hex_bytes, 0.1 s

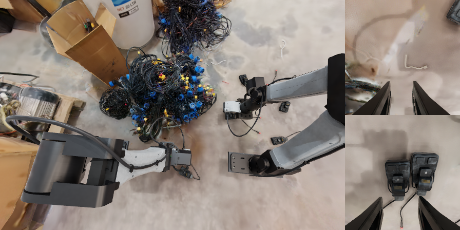R 328 666 168, 0 100 -2, 9 2 100, 48. L -54 653 -40, -1 100 1, -8 1 -100, 31. Camera 738, -4 97 24, 100 4 0

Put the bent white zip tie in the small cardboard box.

80080080080080080085A80580B823800800800AD3
